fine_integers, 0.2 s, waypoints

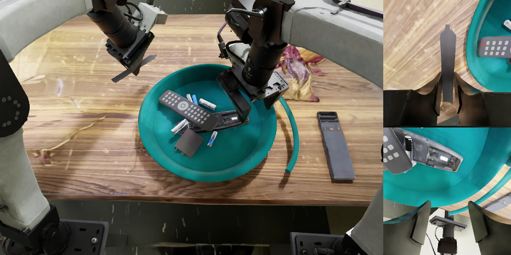R 295 -120 107, 0 6 -100, 54 -84 -5, 70. L 414 186 102, 21 -20 -96, -64 -77 2, 21. Camera 7 -1 599, 43 5 -90, 5 -100 -2
29534,-12010,10695,-29599,-8744,-248,6957,41438,18636,10218,28140,-10180,4055,2069

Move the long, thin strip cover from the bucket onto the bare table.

30921,-7575,10893,-28835,-9661,-1245,6992,42225,22827,11580,28973,-8447,5110,0
